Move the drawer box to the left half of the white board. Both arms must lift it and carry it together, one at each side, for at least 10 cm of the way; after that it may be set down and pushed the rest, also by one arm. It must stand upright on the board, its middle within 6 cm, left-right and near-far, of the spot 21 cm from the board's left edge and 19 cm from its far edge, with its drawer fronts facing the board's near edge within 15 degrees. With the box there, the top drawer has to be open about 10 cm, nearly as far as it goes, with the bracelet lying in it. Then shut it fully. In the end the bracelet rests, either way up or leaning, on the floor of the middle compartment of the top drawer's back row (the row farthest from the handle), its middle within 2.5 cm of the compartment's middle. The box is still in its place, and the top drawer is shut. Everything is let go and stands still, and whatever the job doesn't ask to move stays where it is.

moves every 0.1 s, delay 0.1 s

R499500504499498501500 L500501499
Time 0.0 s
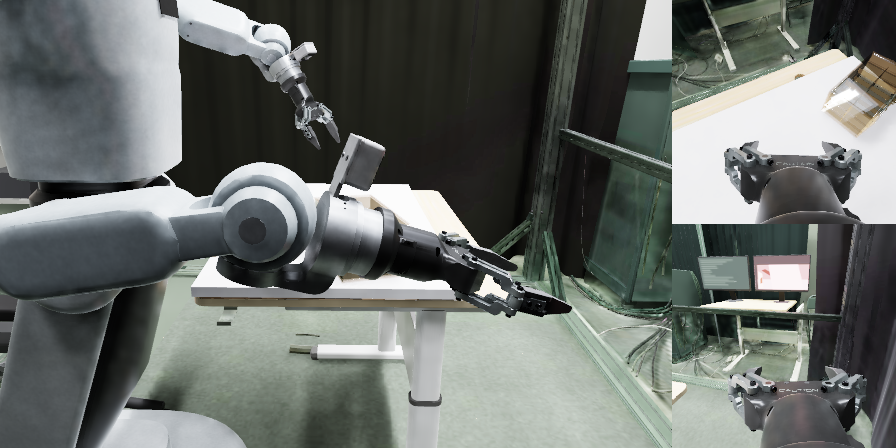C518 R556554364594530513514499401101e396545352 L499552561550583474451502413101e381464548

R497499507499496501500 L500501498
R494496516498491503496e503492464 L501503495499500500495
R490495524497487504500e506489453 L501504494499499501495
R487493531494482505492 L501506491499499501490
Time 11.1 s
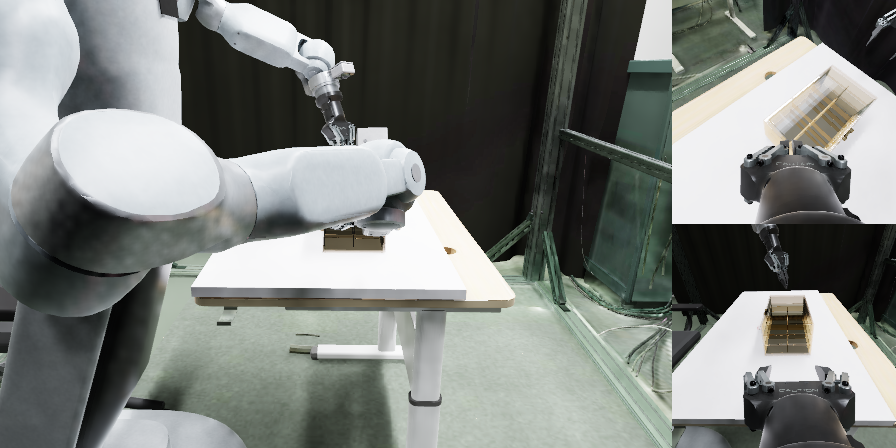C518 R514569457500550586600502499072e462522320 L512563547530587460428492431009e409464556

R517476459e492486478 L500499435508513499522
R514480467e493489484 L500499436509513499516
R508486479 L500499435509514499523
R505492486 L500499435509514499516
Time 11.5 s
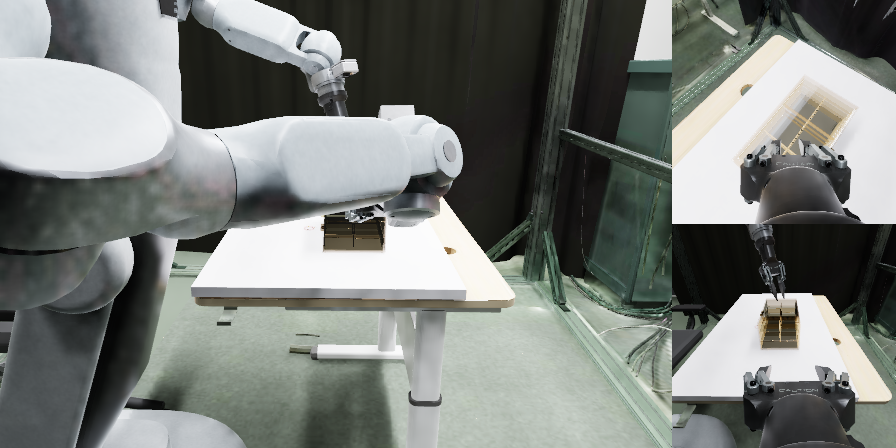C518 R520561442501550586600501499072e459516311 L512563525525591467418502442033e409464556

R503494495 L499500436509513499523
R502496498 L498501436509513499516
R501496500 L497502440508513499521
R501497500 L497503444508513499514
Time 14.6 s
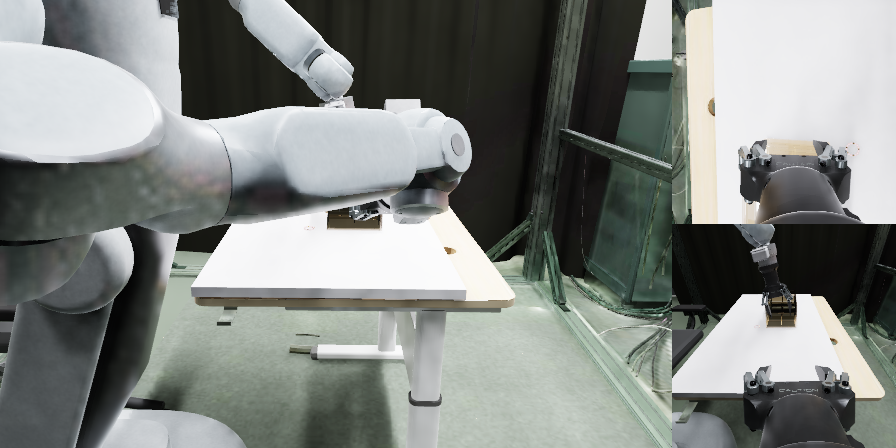C518 R521559439501550587600501499072e459515309 L514581528520598497402520502076e433450555

L503500556
L503500556
L503500556e490511502
L502500551e496507501
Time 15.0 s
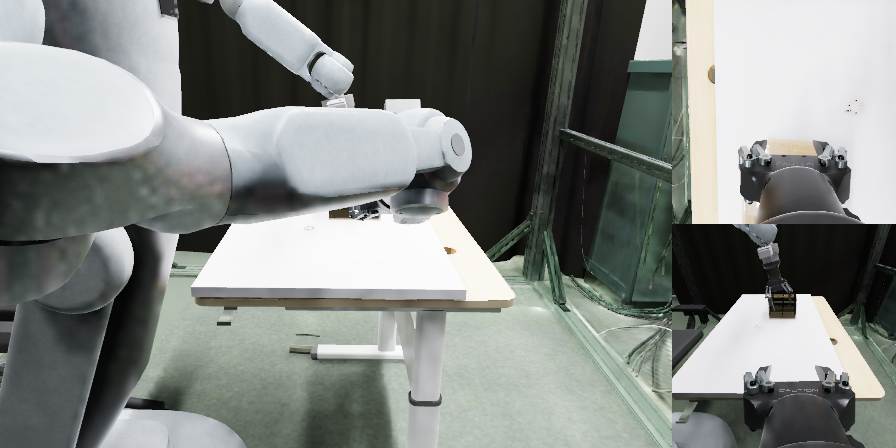C518 R521559439501550587600501499072e459515309 L515581549520598497402520502076e427454556

L502500545
L502500531
L502500522
L502499510
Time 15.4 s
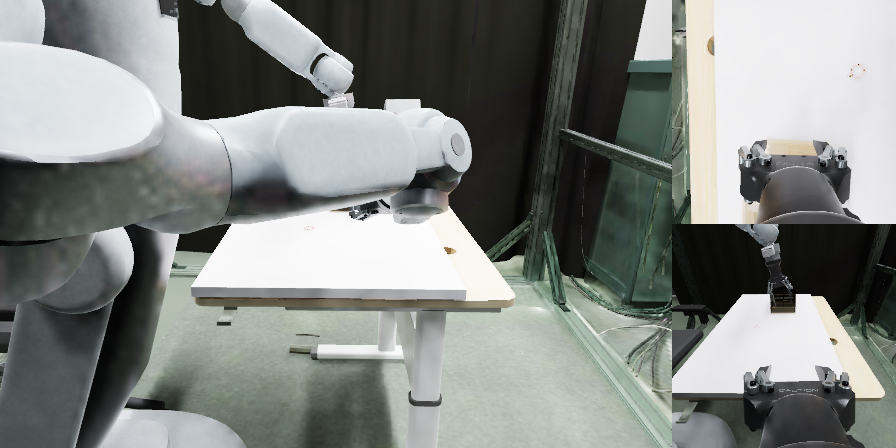C518 R521559439501550587600501499072e459515309 L515581563520598497402520501076e427455556

L501499505
hold
hold
L500496497
L500493493
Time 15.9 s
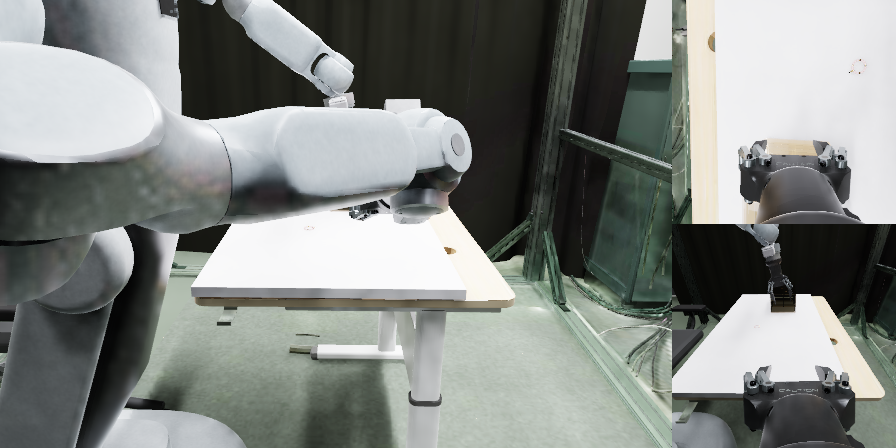C518 R521559439501550587600501499072e459515309 L516580565520598498402520501076e427454556

L498486490499497499500
L496481489497494498500
L492473487495490498500
L488465490495487499500
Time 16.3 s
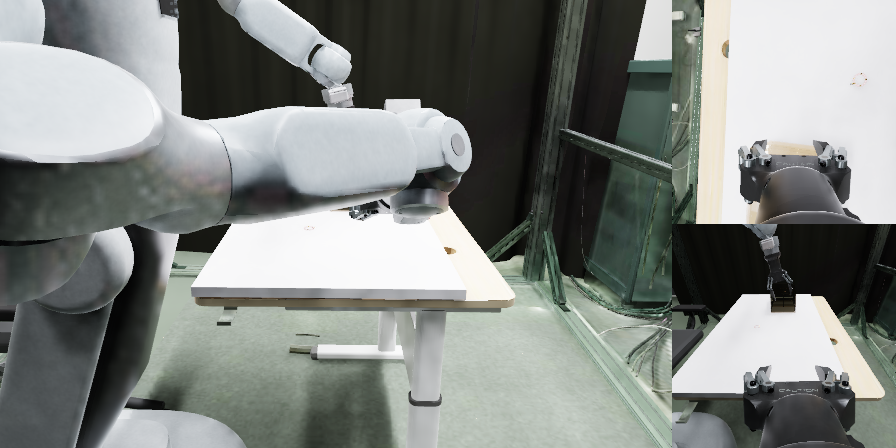C518 R521559439501550587600501499072e459515309 L516573561523597496403522493076e424450556

L488470495494486498500
L487479500494485497500
L483491510493482497493
L484496518492480496493
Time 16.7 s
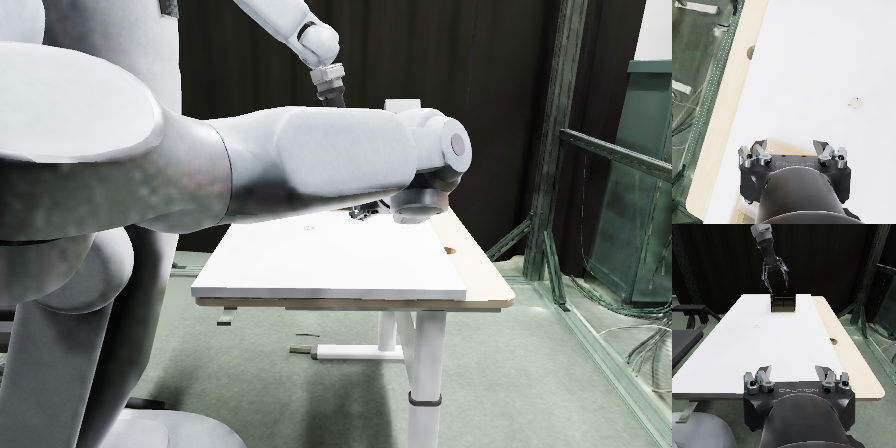C518 R521559439501550587600501499072e459515309 L512562560528596493408525470075e422433551

L481502524491477496490
L481501528490476496493
L481501528490476496491
L482501530491475495494
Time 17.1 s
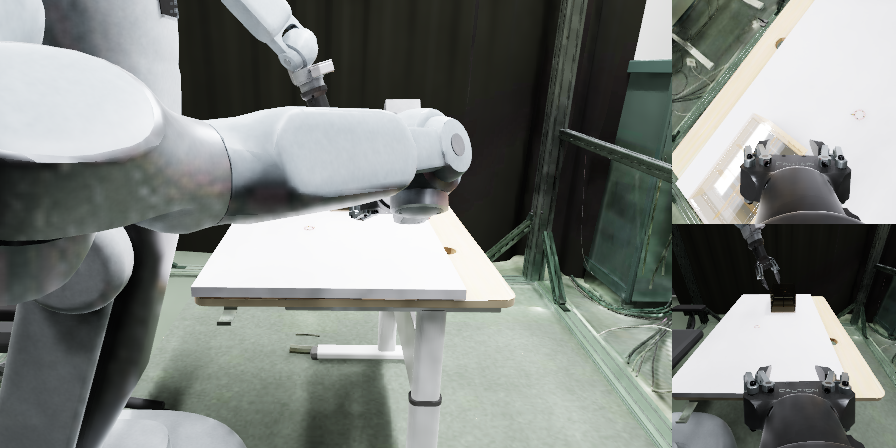C518 R521559439501550587600501499072e459515309 L505562568537592489425523438065e418429550

L481501529491475495491
L480502528490476496493
L483503529490476496492
L485504530490476495495
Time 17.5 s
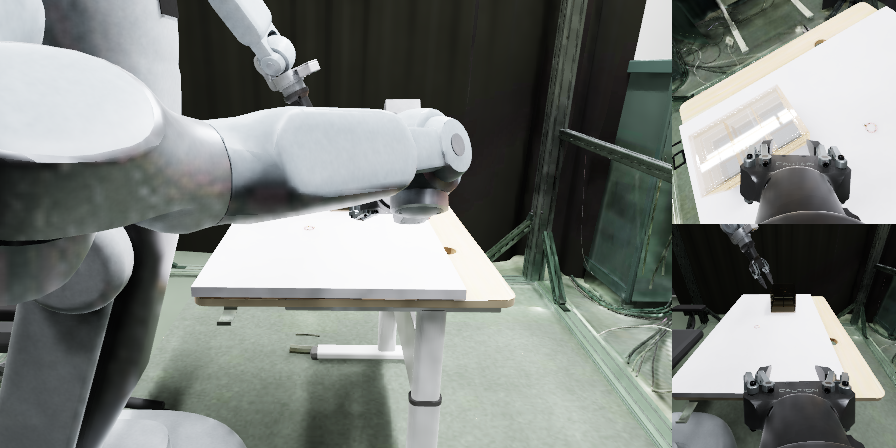C518 R521559439501550587600501499072e459515309 L498562579547588491453516413055e415428550

L488508529491477495500
L490510529491478496500
L494509524493482497500
L494507522494485498500e504507503
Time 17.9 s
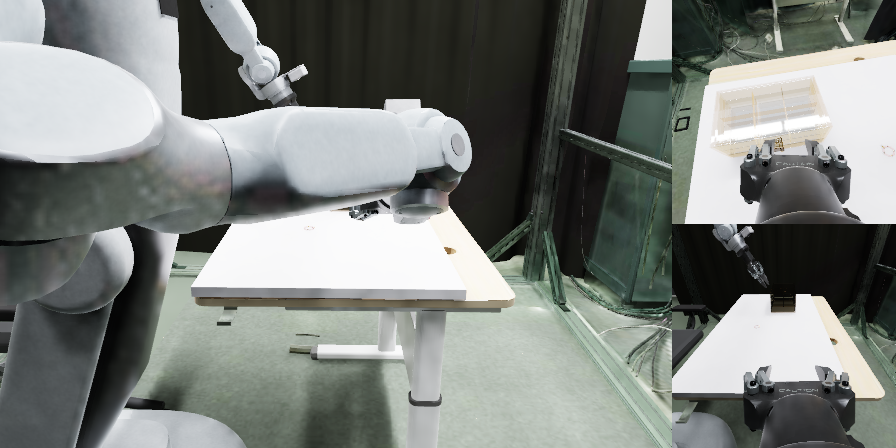C518 R521559439501550587600501499072e459515309 L494565590555583495485505401051e414432551

L497504514496490498500e504504502
L496503509498494499500
L499501504
L499501502
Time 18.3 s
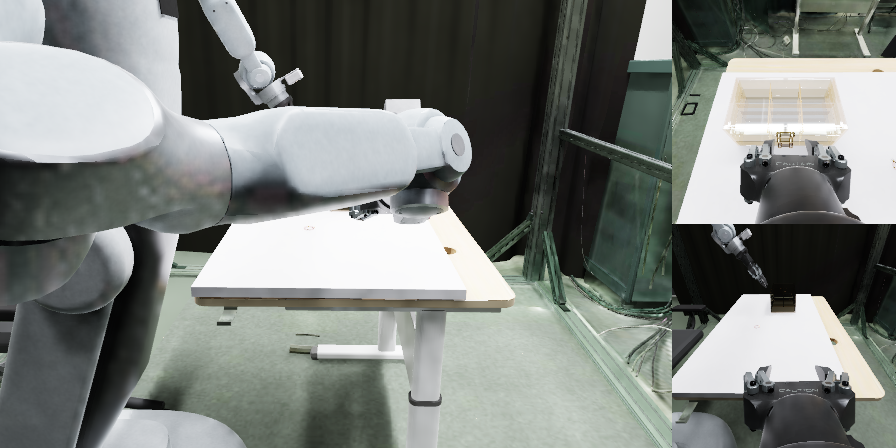C518 R521559439501550587600501499072e459515309 L493567595557582498498500400051e415434552

hold
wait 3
L505506502
L509511503
L512516503
